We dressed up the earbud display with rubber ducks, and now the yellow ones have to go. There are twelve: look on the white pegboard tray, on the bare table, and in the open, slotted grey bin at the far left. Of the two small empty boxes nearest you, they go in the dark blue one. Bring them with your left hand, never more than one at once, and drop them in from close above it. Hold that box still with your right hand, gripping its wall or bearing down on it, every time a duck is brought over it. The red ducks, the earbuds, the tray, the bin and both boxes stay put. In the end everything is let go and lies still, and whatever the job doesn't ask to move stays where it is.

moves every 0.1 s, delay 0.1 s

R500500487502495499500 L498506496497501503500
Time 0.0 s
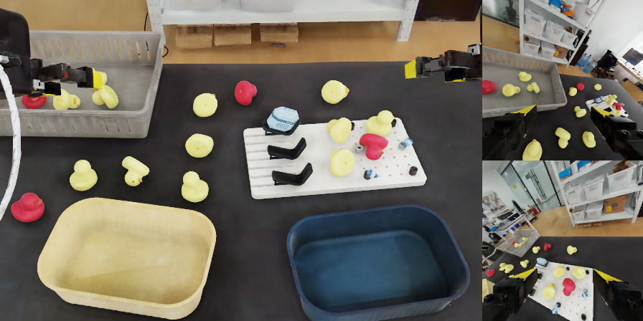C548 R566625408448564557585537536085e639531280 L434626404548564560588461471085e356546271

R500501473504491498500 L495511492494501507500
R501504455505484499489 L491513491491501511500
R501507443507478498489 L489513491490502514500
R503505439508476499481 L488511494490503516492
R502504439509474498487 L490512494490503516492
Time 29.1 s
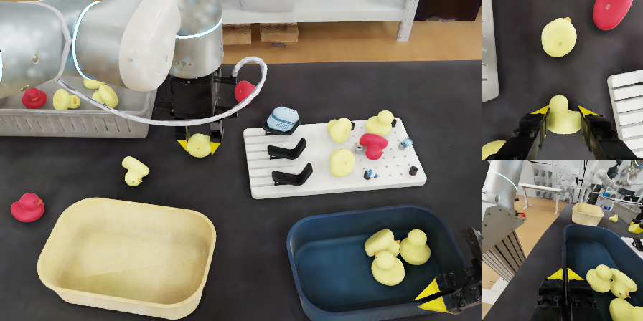C548 R555660331423564496486490599005e667546260 L476669411500600500599500488041e419553310

L500466500
L502448504
L502439507
L503457507503501499490
L503478506
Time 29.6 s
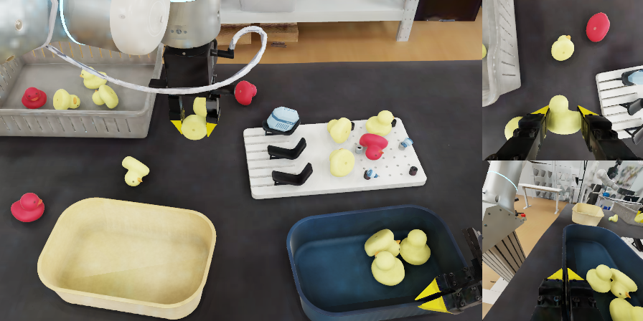C548 R555660331423564496486490599005e667546260 L476654410499600498599501488041e419548307

L503494501
L502498500
L502498500
L502498501
L502497501
L501497501
L501498500
hold
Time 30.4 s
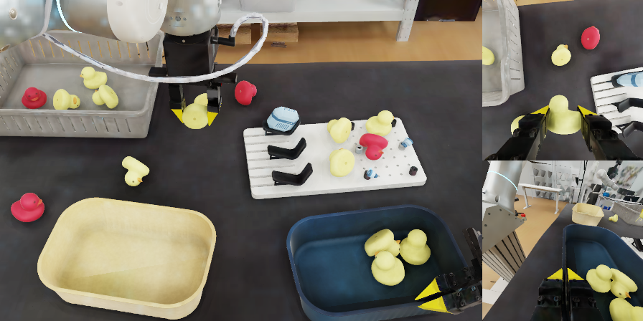C548 R555660331423564496486490599005e667546260 L476651411500600499599500488041e419546306

hold
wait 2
L508494492
L517487485
L533485472
L544486462
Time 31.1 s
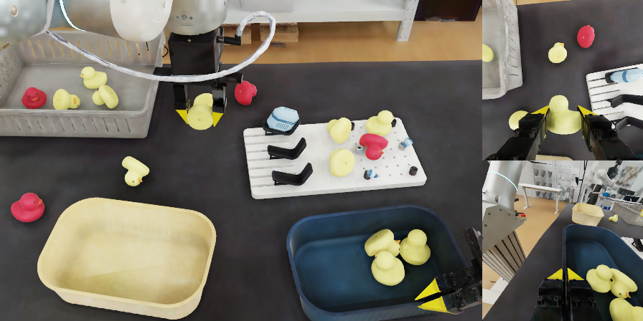C548 R555660331423564496486490599005e667546260 L480648407500600499599500489041e420544304

L551490454
L553492452
L553495451
L553497451
L553501451
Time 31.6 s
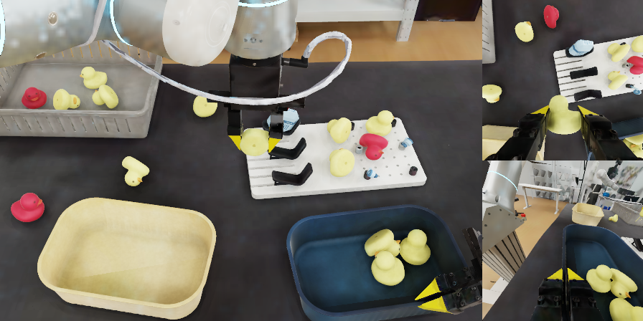C548 R555660331423564496486490599005e667546260 L503644387500600500599500490041e426536297

L554504450
L553509449
L553512449
L547519455
L541525460
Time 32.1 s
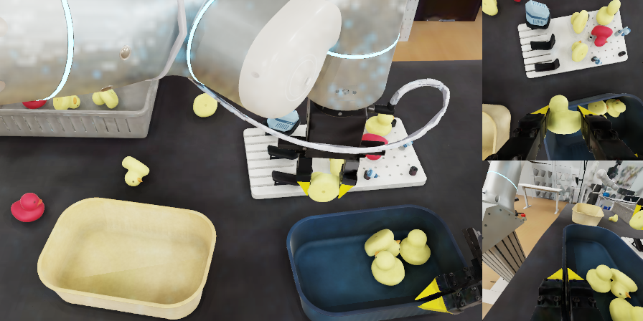C548 R555660331423564496486490599005e667546260 L528646366500600500599500489041e436533293

L525527473
L512526484
L503515494499500501515
L499507498499499501515
L498503500500499501512
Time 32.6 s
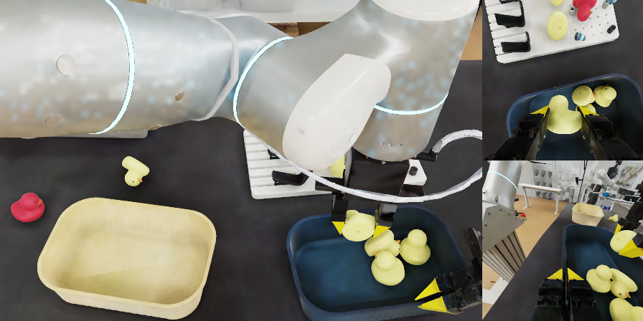C548 R555660331423564496486490599005e667546260 L538654356500600500599500487048e443535293

L498502501
L498502501
L498503501
L498503500
L498502500
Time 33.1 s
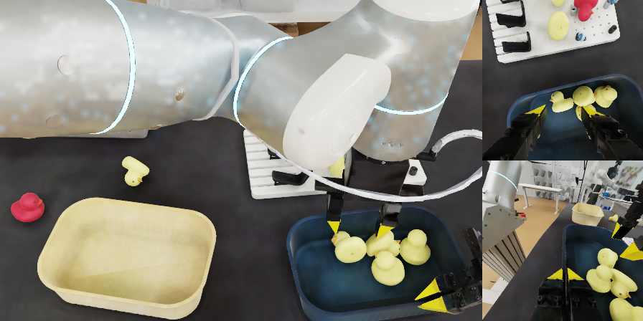C548 R555660331423564496486490599005e667546260 L537654357500600500599500488055e443535293

hold
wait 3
L492491503
L484481507
L466475517501502499500
L451475525503504498500
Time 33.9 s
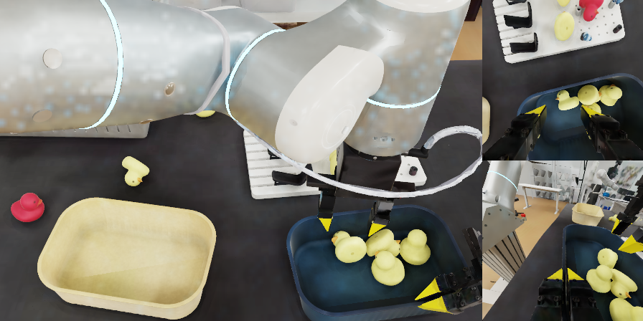C548 R555660331423564496486490599005e667546260 L533651357498600499599501486055e440533292

L438482529502503498508
L433487530502503498508
L432490531503503498511
L432492530502503499507
L432495529502503499510
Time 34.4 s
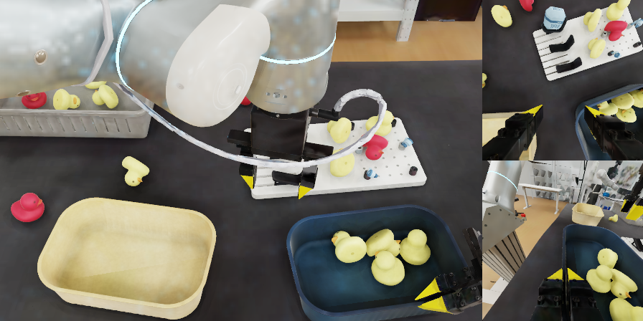C548 R555660331423564496486490599005e667546260 L506645370500600504597501475067e421529289

L432496529503503498507
L432499529503503498505
L431500529502503498500
L432503529502503498500
L431505530502503498500
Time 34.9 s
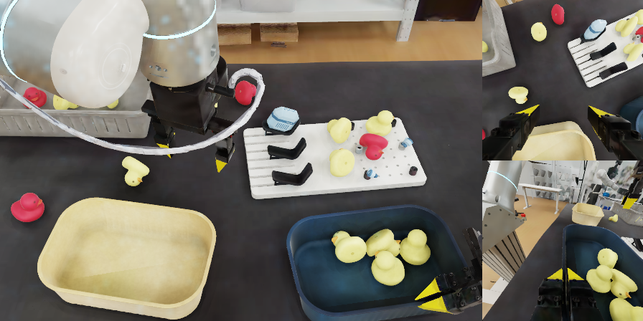C548 R555660331423564496486490599005e667546260 L476644383502600509593501464076e403529287

L435510528502502499500
L438514528502501499500
L455518520
L469521514
L486514507
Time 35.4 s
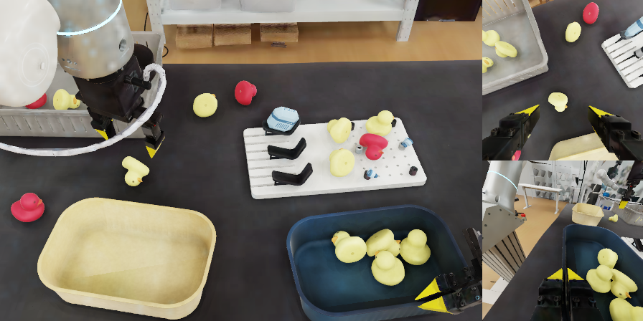C548 R555660331423564496486490599005e667546260 L451650394504599512591501459076e392533288

L495507503
L499502501
hold
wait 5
L502515503
L503531506
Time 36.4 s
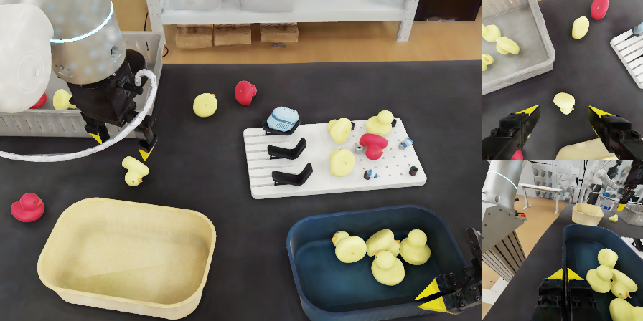C548 R555660331423564496486490599005e667546260 L448653396505599512592501460076e391536290

L502540503
L501540500
L500530501
L499523500
L499513500500500500460
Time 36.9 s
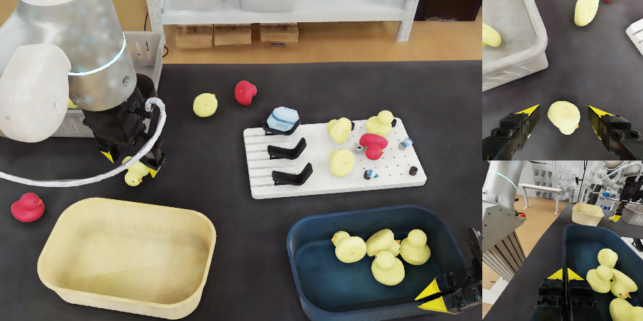C548 R555660331423564496486490599005e667546260 L449667398505599512591501459076e393541296

L499506500500500500460
L499502499499500500460
L499501499499500500460
L500501499500500500460
L500502499500500500460
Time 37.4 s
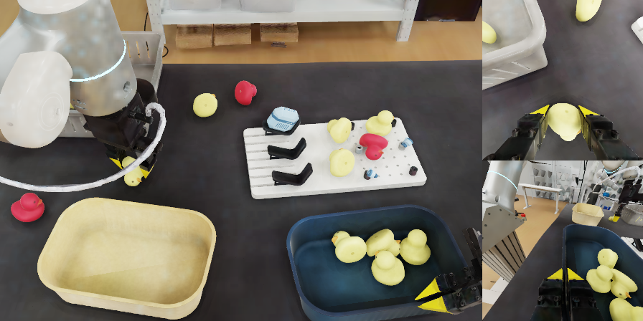C548 R555660331423564496486490599005e667546260 L449668398505599512591500459043e393542297

L500502499499500500460
L499484499
L499467499
L500449501
L502440503503500499490
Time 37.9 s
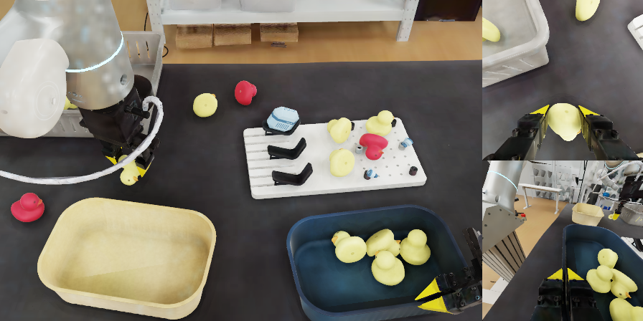C548 R555660331423564496486490599005e667546260 L448663396504600509591500459043e392540295

L502457504503500499490
L502477505503500500490
L501493502
L500497501
L500498500
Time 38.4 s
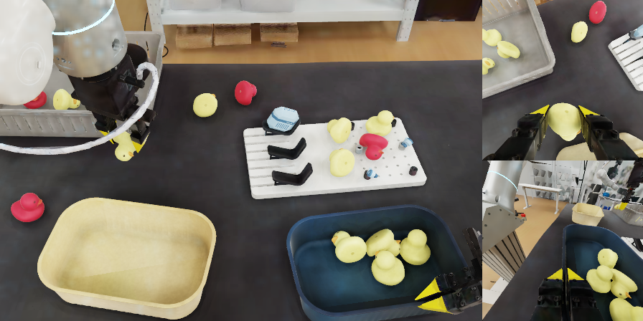C548 R555660331423564496486490599005e667546260 L449651397505599512591500459043e391535289

hold
hold
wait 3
L510493494
L521486488
L542484478
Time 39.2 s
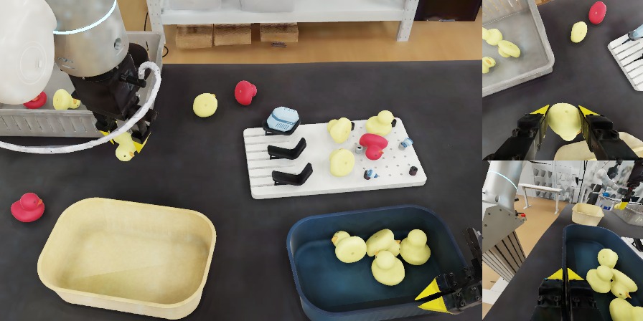C548 R555660331423564496486490599005e667546260 L450650395504599511592501461043e392534289

L556485471
L567488465500503499490
L570492463500503499490
L570496462500503500490
L569498462500504500490
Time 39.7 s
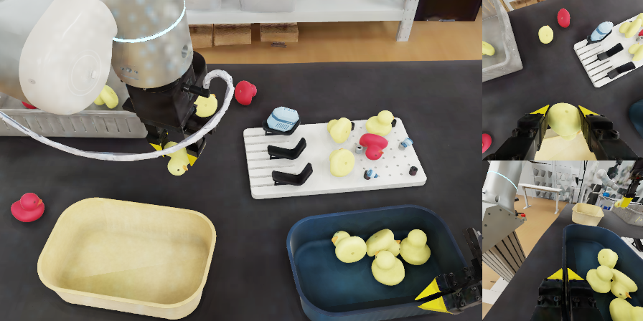C548 R555660331423564496486490599005e667546260 L475644382505599512593500463043e400529286

L570500462501504500490
L570502461501503500490
L569506460500503501490
L569509460500503501490
L563516464500504500490
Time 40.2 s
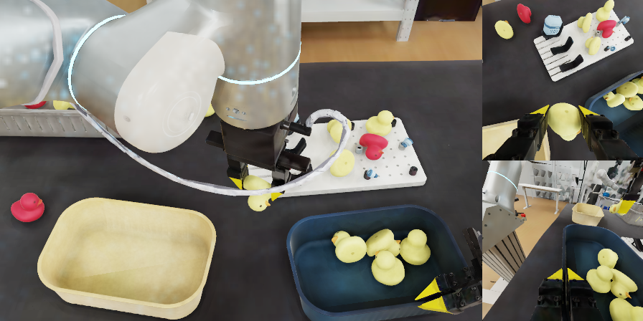C548 R555660331423564496486490599005e667546260 L505645366505599512593500463043e415527287

L557522468500504500490
L536526477
L521525486
L508514494499501501515
L502506497499500501515
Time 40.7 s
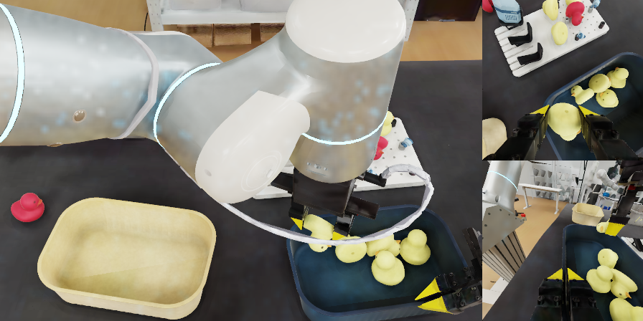C548 R555660331423564496486490599005e667546260 L524653355505599512591501460044e428529290

L501501501500500500512
hold
hold
hold
hold
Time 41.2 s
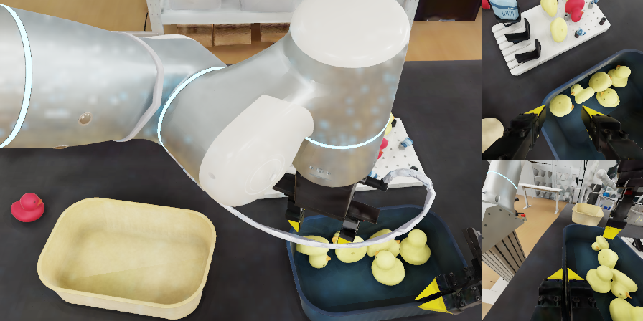C548 R555660331423564496486490599005e667546260 L524654355504599512591501460056e428529290

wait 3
L496491507
L492481514500499500500
L483476532500495499500
L475476547501493499500
L467483558501490499507
L464488561501489499507
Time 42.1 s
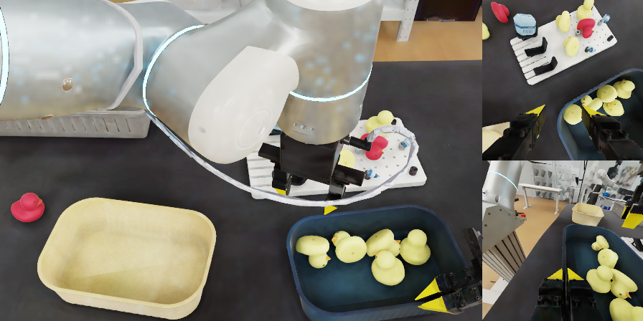C548 R555660331423564496486490599005e667546260 L518647367504599512593501464058e425530291

L463492562500489500509
L463495561500489500506
L465499561500489500508
L464501560500489500506
L464503561501489500500
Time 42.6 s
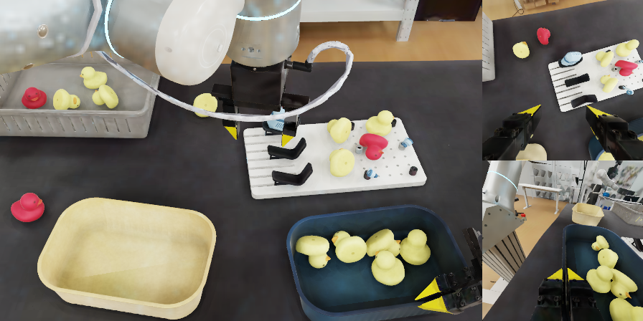C548 R555660331423564496486490599005e667546260 L501643395502599513598500480071e423536297

L464505561500489500500
L464508560500489500500
L465510561501490500500
L467515556500491500500
L470519553500492500500
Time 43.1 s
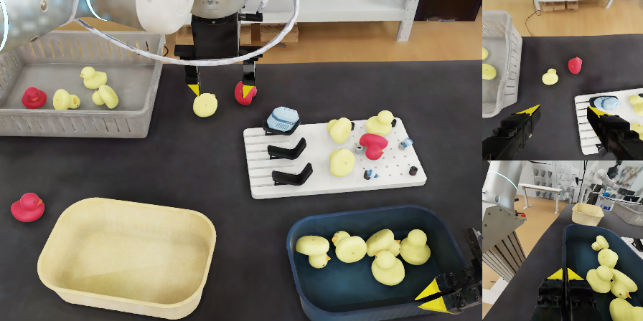C548 R555660331423564496486490599005e667546260 L485644423501599513600500497073e425548307

L478523538500494500500
L486526525500496500500
L494519510
L498510502
L499502500
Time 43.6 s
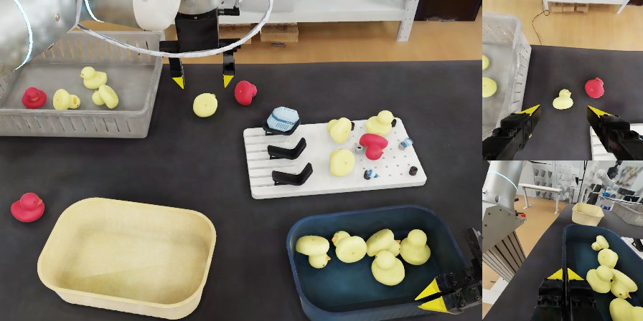C548 R555660331423564496486490599005e667546260 L478652436500599514600500504073e427561315

hold
hold
hold
hold
hold
hold
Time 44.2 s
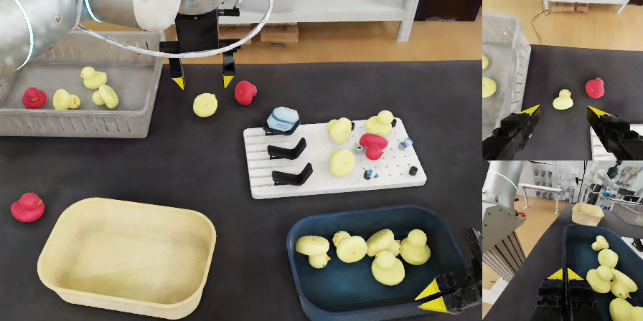C548 R555660331423564496486490599005e667546260 L478652436500599514600500504073e427562315

L499516502
L498531504
L498540503
L499540501
L500529502
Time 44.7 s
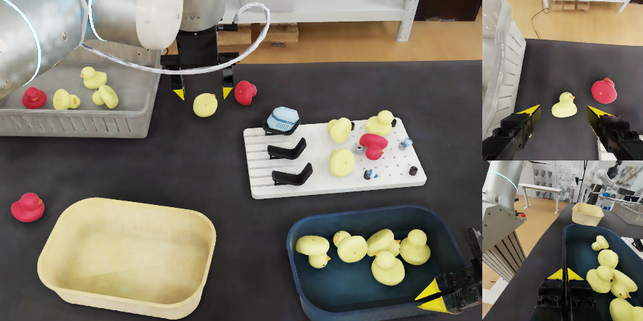C548 R555660331423564496486490599005e667546260 L477662438500599514600499504073e427566317

L500521502
L500510502500500500460
L500504501500501500460
L501500501500501500460
L501500501500500500460
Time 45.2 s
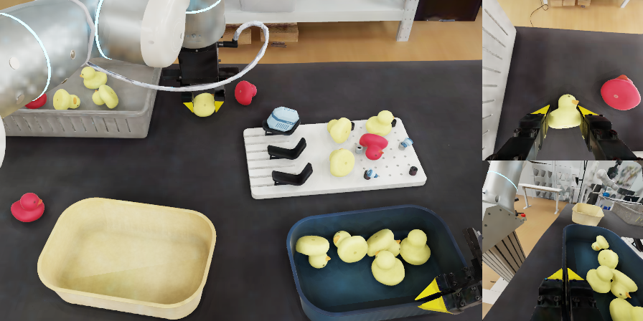C548 R555660331423564496486490599005e667546260 L477669438500599513600500504041e428571319

L501500500500500500461
L501500499500500500461
L501500500500500500461
L501483500
L501465499
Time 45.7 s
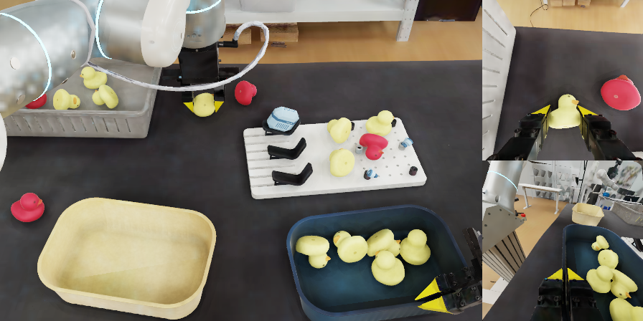C548 R555660331423564496486490599005e667546260 L477669438500599512600500504040e428570318

L502448500
L502439501
L501458502
L501478503
L500494501
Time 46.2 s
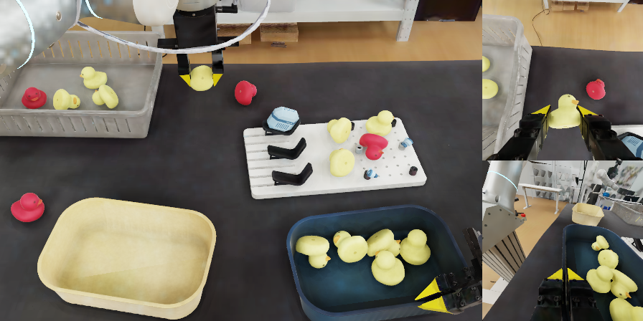C548 R555660331423564496486490599005e667546260 L477651437500599513600500504040e428562315

hold
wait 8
L507494490
L513488480
L525485463
L533486451
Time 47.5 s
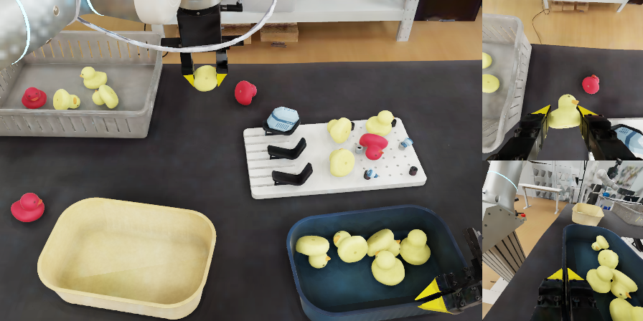C548 R555660331423564496486490599005e667546260 L480648433500599513600500505040e427557312

L538490441
L540492438
L541493437
L541494437
L541496437
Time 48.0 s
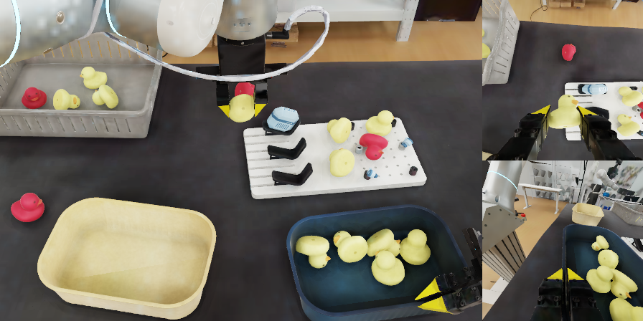C548 R555660331423564496486490599005e667546260 L498645407500599513600500506040e428541301

L541497437
L541498437
L541499438
L541501438
L541503437
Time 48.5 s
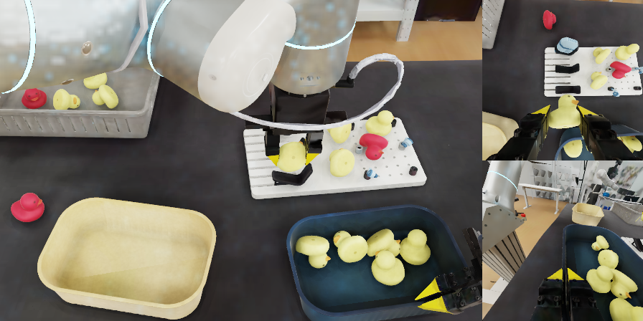C548 R555660331423564496486490599005e667546260 L516644379500599513600499506040e432531291

L540507437
L540509437
L536516443
L533522448
L521525465
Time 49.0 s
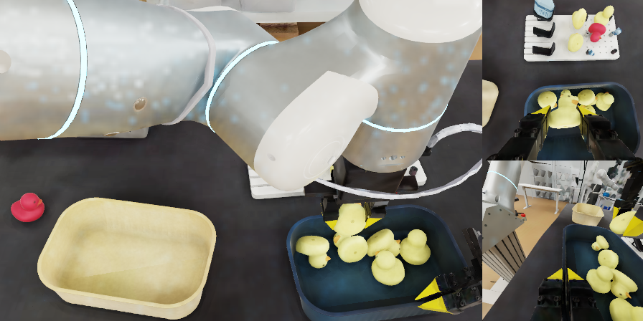C548 R555660331423564496486490599005e667546260 L534647353501599514600499505040e440526284

L511525479
L503515491500500501515
L500507496500500501515
L499502499500500501512
hold
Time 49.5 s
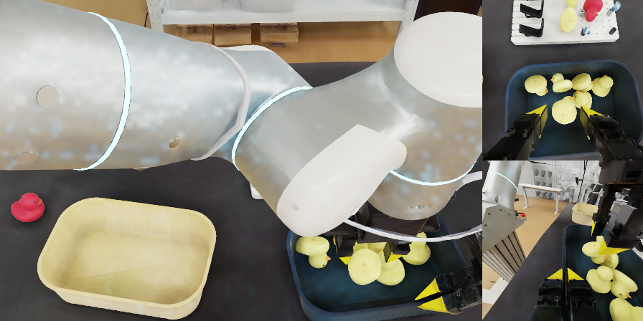C548 R555660331423564496486490599005e667546260 L539653345500599513600500504053e445527284

L499502500
L499503500
L499503500
L500502500
hold
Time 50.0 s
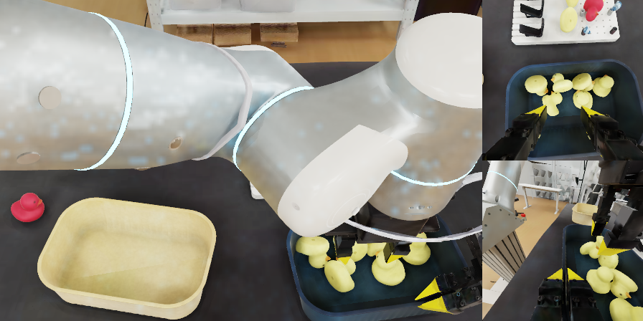C548 R555660331423564496486490599005e667546260 L539654345499599513600500504053e445527283

hold
hold
hold
hold
hold
hold
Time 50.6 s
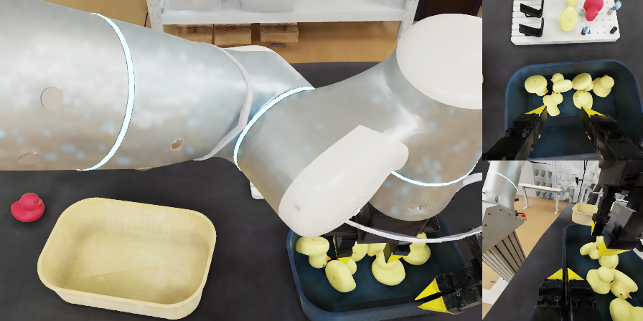C548 R555660331423564496486490599005e667546260 L539654345499599513600500504053e445527283

hold
hold
L493489505
L486478511500501500500
L471470528501503499500
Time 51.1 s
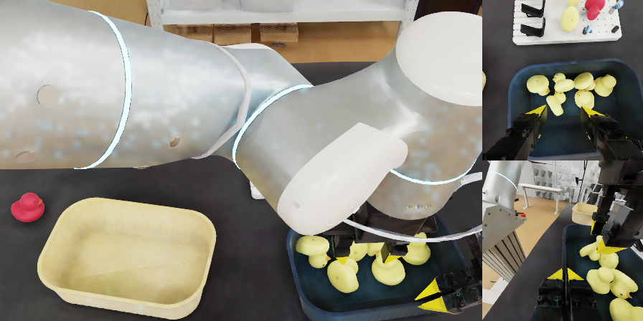C548 R555660331423564496486490599005e667546260 L537653345498599513600501503053e443527283

L458469542501503500500
L446476550501502500505
L443481554501503500505
L441486552500503501508
L441488553500503501506
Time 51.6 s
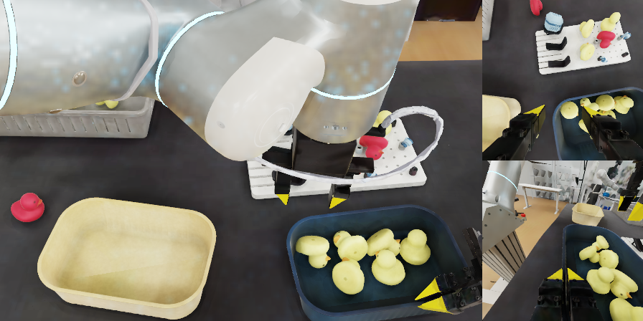C548 R555660331423564496486490599005e667546260 L517642364497599514600504492059e430525284

L442491553501503501509
L441493552501503501506
L440495551501504501508
L440495552501504501506
L440497552500504501508
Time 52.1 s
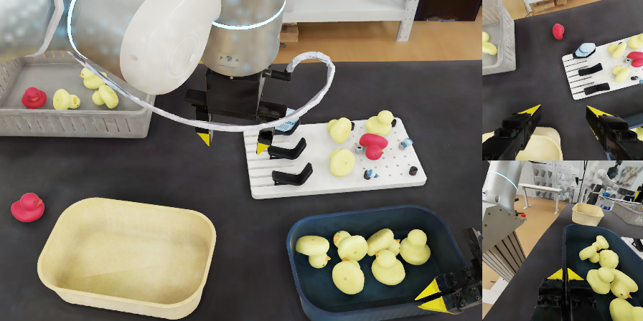C548 R555660331423564496486490599005e667546260 L490639387496599515598507480072e417528288

L440499552500504501506
L439501552501504501500
L438502552501504501500
L439504551501503502500
L440506551501503502500
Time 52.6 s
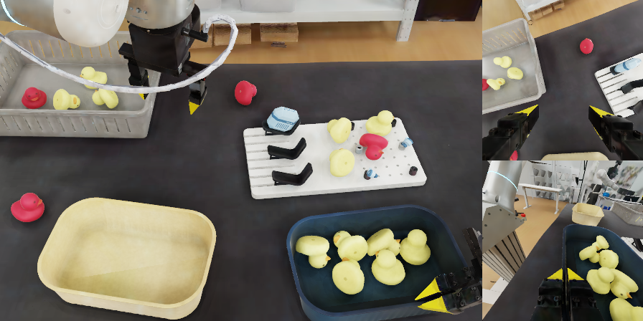C548 R555660331423564496486490599005e667546260 L463638410495599516594510469079e409535295

L442510550500504501500
L442513550500503501500
L445518548500502501500
L450523546500503501500
L464527534
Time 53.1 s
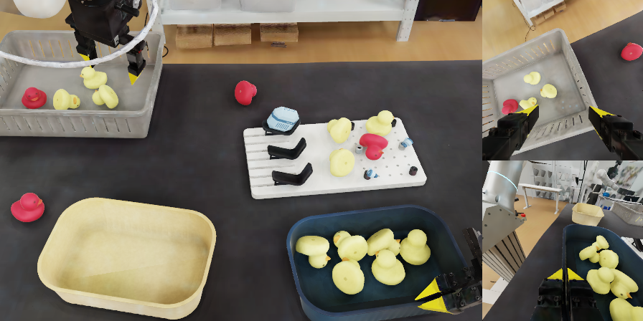C548 R555660331423564496486490599005e667546260 L437642433493598517591514460079e405547305

L477530522
L491520510
L499509503
L501501501
L501499502
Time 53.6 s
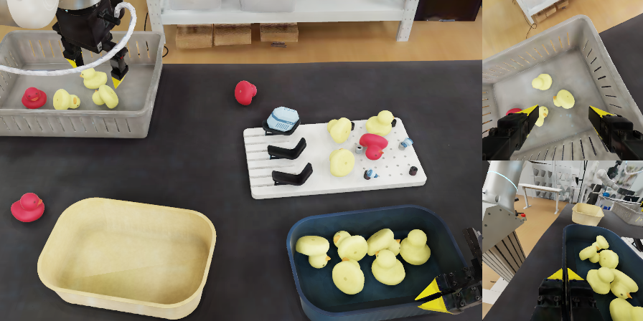C548 R555660331423564496486490599005e667546260 L428650440492598517591514460079e404557311

hold
hold
hold
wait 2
L500515503
L499531506
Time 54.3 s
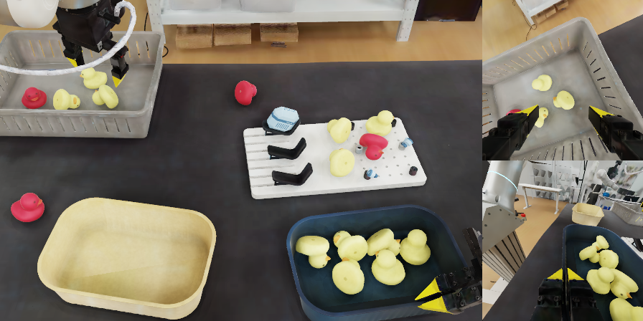C548 R555660331423564496486490599005e667546260 L428650441493598518591514460079e404558311

L498540504
L497541503
L498530503
L499521502
L500511501500501501460
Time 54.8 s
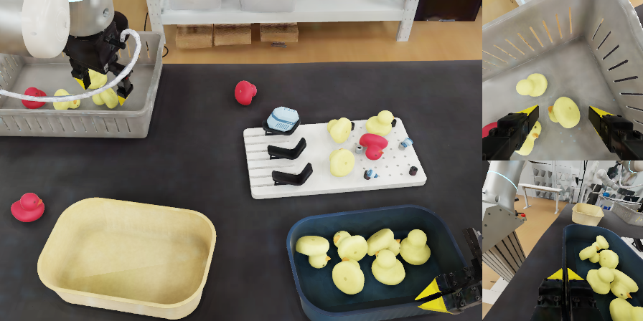C548 R555660331423564496486490599005e667546260 L428665443493598517591513460079e404565315

L500504501500501501460
L500501500500500500460
L499500500500500500460
L499500500500500500460
L500500500500500500460
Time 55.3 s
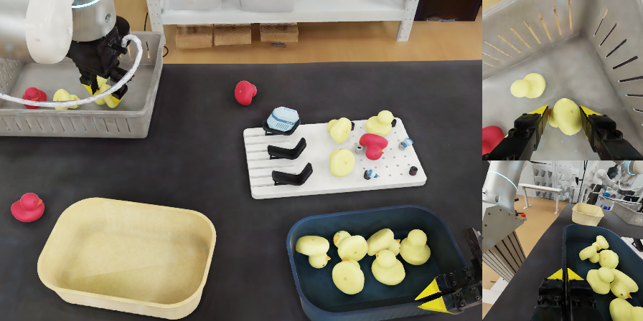C548 R555660331423564496486490599005e667546260 L428667444493598518590514459049e404566316

L500489500
L500478499
L500462500
L501451500
L502451500
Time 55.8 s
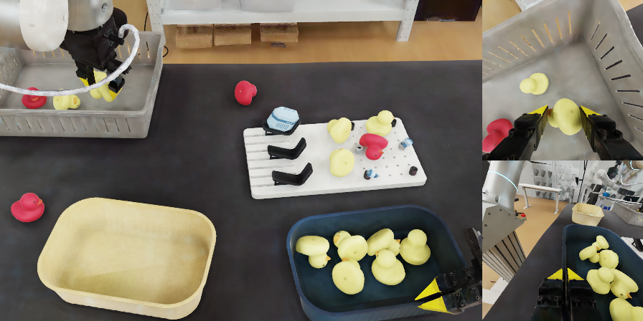C548 R555660331423564496486490599005e667546260 L427660442493598516590513459049e404563314

L502455500
L501472501
L500486502
L499496500
hold
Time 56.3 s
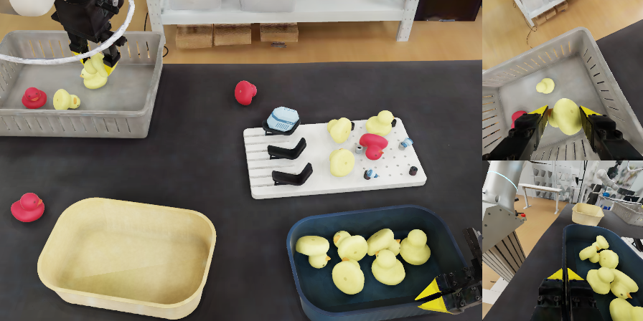C548 R555660331423564496486490599005e667546260 L428647443493598518590514459049e405557311

L499498499
L499498500
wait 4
L507491492
L515483484500499500490
L531480469499499499490
L542480457498499499490
L549485449498499499490
